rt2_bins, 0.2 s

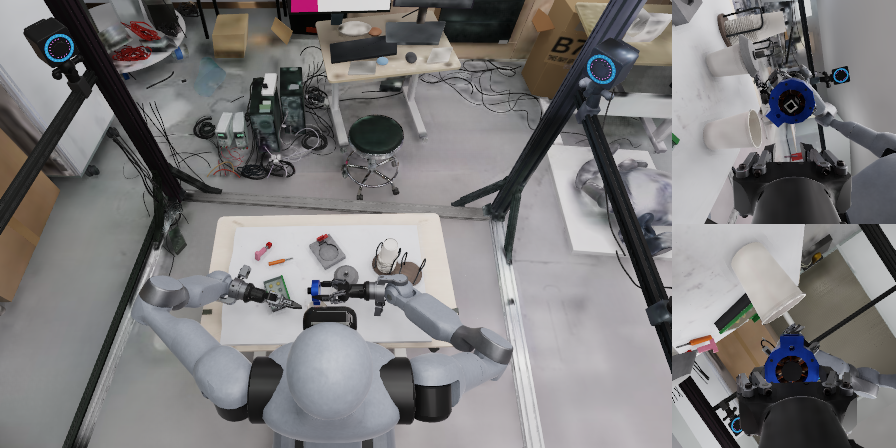R 388 61 166, 3 100 -6, -83 6 55, 76. L 338 120 149, -25 -96 -8, -18 -3 98, 38. Camera -157 -11 1459, 54 0 -84, -1 -100 0

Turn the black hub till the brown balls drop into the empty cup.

0 118 128 126 134 91 142 155 127 129 128 129 128 128 147
